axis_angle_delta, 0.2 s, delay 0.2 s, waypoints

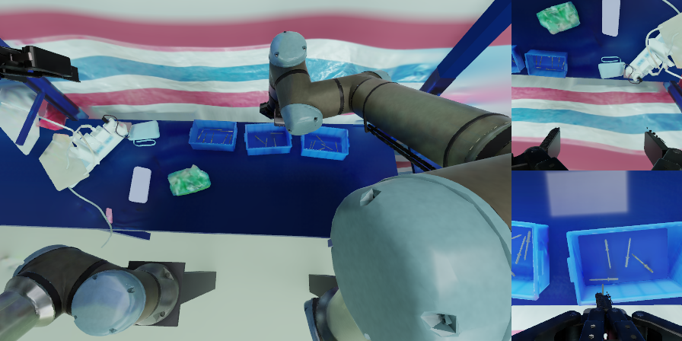R 510 -50 78, 10 0 -99, 2 100 0, 1. L 369 364 433, 49 0 -87, -2 100 -2, 88. Camera 74 -5 768, 36 4 -93, 3 -100 -3

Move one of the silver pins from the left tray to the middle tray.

right position: -1.5 0.0 -1.0; rotation: -0.04 0.73 0.68 3.6; gripper: 0.0
